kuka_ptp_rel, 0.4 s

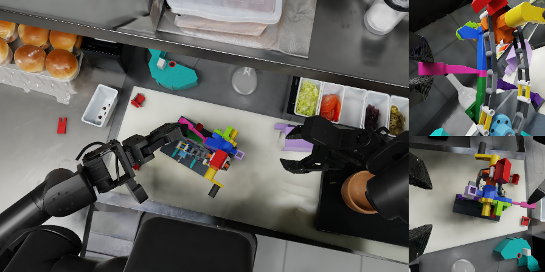R joints -61 -76 58 -133 -41 50 51, 365 -170 282, 5 52 -85, 100 -8 1, 55. L joints 31 51 -4 -136 -90 -12 -9, 378 105 240, 71 -63 -31, 20 61 -77, 19. Camera 153 -9 1110, 23 6 -97, 23 -97 0

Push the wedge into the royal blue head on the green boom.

R: GRIP(56.4)
L: PTP_REL {A1 -0.39, A2 -0.44, A3 -0.86, A4 0.22, A5 -0.64, A6 0.07, A7 -0.09}
L: GRIP(6.6)
